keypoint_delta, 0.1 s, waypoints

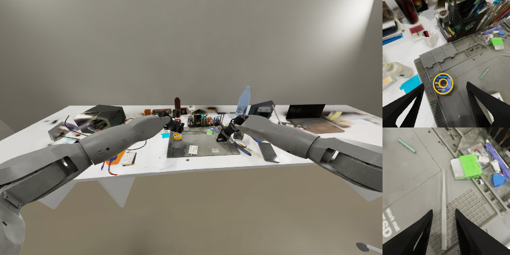R 202 541 620, -45 86 25, 51 3 86, 41. L -92 463 634, 25 74 62, 93 1 -38, 80. Base. Camera 557, 0 58 81, 100 -1 0

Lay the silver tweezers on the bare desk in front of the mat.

R499500499506501509498499495 L500499501504500497496500500 B500500500
